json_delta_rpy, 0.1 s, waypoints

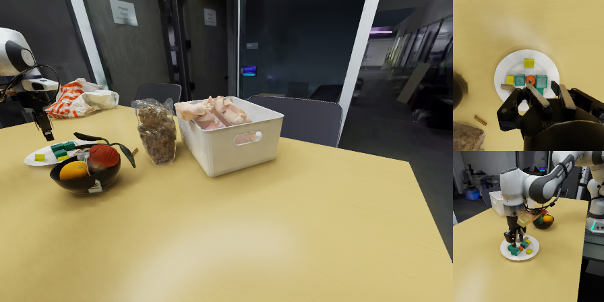R 440 566 75, -6 0 -100, 26 96 -1, 55. Camera 153 -347 341, 79 40 -46, 44 -90 -2

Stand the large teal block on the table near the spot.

{"arm": {"position": {"x": 12.4, "y": 4.6, "z": -1.9}, "rotation": {"roll": 0.4, "pitch": -0.5, "yaw": -1.3}, "grip": 0.64}}
